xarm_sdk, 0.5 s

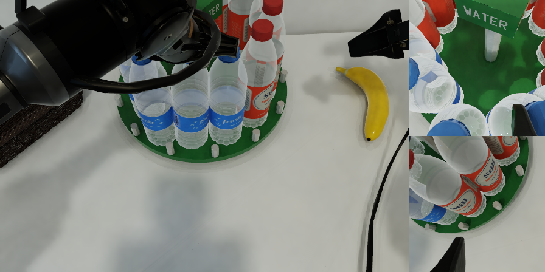R 349 -225 251, 43 52 -73, 43 -83 -34, 100. L 346 41 258, 59 -12 -80, -24 -97 -3, 30. Camera -8 10 587, 54 3 -84, -1 -100 -4
right.set_servo_cartesian([348.8, -224.7, 251.3, -155.2, -36.0, 12.3])
right.set_gripper_position(849)
left.set_servo_cartesian([345.7, 40.9, 257.5, -178.0, -37.2, -15.0])
left.set_gripper_position(253)

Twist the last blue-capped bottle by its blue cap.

right.set_servo_cartesian([348.9, -224.5, 251.3, -155.2, -36.0, 12.3])
right.set_gripper_position(850)
left.set_servo_cartesian([348.8, 37.4, 285.8, -178.4, -42.5, -39.4])
left.set_gripper_position(161)
